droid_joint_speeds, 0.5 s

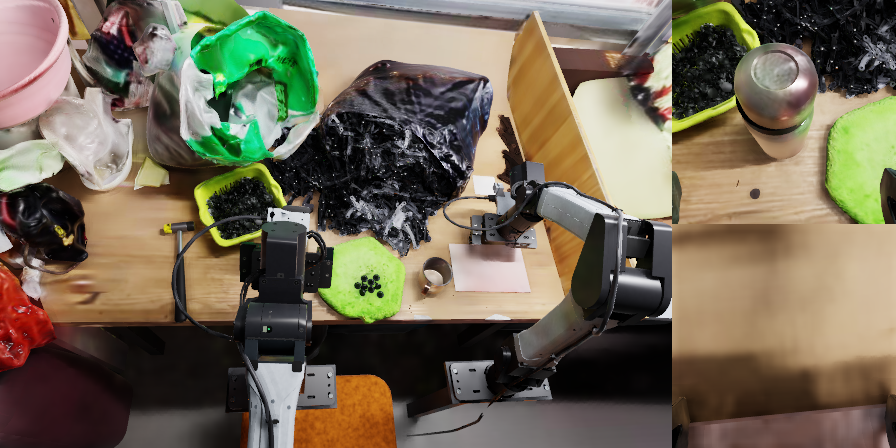R joints -9 99 57 -40 1 -4, 310 -272 15, 13 -4 -99, -10 -99 3, 97. L joints -3 32 48 -59 0 0, 191 207 213, 73 -4 -68, -6 -100 0, 97. Camera -110 200 854, 48 -10 -87, -4 -99 9

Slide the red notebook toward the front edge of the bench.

[-0.06, -0.13, -0.14, 0.01, 0.00, -0.06, 0.00, 0.00, 0.00, 0.00, 0.01, 0.00, 0.00, 0.00]
